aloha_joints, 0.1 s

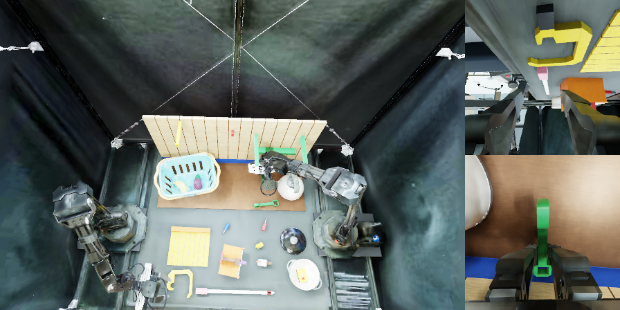R joints -39 17 13 -3 55 -134, 278 -146 48, 9 3 -100, -13 99 2, 11. L joints -70 -7 51 -111 -47 64, -230 230 91, -7 -74 -66, 100 -9 0, 44. Camera -216 12 1228, 44 -1 -90, 2 -100 2
[-1.224, -0.128, 0.892, -1.939, -0.822, 1.113, 0.69, -0.684, 0.300, 0.228, -0.050, 0.957, -2.335, 0.18]

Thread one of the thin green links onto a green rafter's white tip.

[-1.224, -0.128, 0.892, -1.939, -0.822, 1.113, 0.69, -0.670, 0.279, 0.245, -0.068, 0.953, -2.315, 0.00]
